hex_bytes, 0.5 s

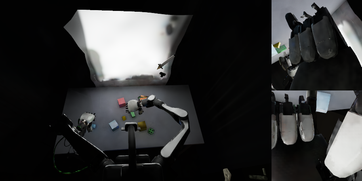R -9 1225 535, -4 89 -46, 100 1 -7, 68, tips 37 121 71, 41 27 78, 26 76 4, 40 74 -8, 53 73 -26. L -359 1234 431, 54 84 -6, 9 1 100, 67, tips 34 -119 73, 34 -28 77, 20 -73 12, 33 -72 -2, 47 -71 -15. Camera 1283, 0 85 53, 100 0 0

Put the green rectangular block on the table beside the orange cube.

86E75C83F7638306EE54C8008008008008008008008008008008008008008008008048037FB7F87FE7F45388008008008027F47FE800800800800800800800800800
